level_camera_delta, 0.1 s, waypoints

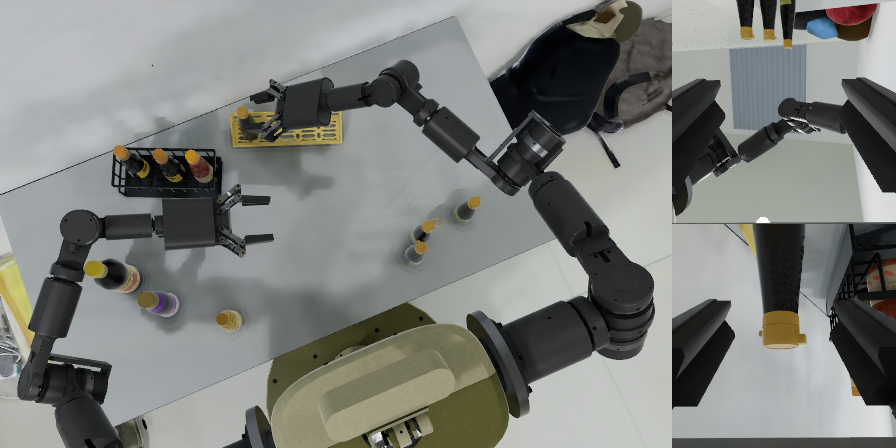R -174 1354 492, -79 61 9, -12 -1 -99, 55. L -128 1260 241, 97 24 10, -10 0 99, 62. Camera 1503, 0 98 18, 100 0 0

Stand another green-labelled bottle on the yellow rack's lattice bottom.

R504494500501500498501 L500500500499500500501
